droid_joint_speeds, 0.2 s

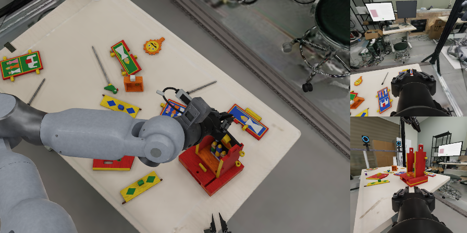R joints -59 64 -23 85 17 13 -12, 378 114 43, 55 81 -21, 83 -56 -1, 20. L joints 27 -21 12 -126 -106 32 -58, 530 243 313, 76 -7 -65, -7 -100 2, 9. Camera 106 -6 1335, 28 31 -91, 74 -67 0

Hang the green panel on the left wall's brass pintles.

[0.00, 0.00, 0.00, 0.00, 0.00, 0.00, 0.00, 0.79, -0.09, -0.04, -0.01, 0.03, -0.16, 0.14, -0.09, 0.90]
